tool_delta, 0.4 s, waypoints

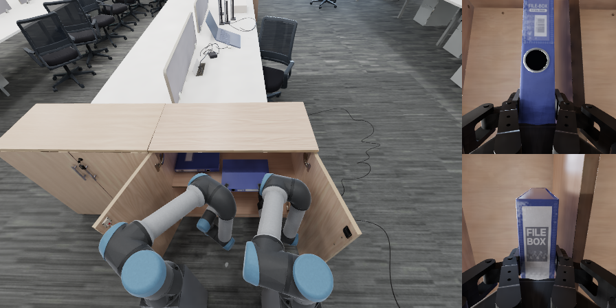R 146 1177 703, -11 0 99, 0 100 0, 35. L -68 1177 709, 46 0 89, 1 100 0, 35. Camera 1229, -2 76 65, 100 3 0

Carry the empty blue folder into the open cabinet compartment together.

R497532502501500500465 L496532501501500501465
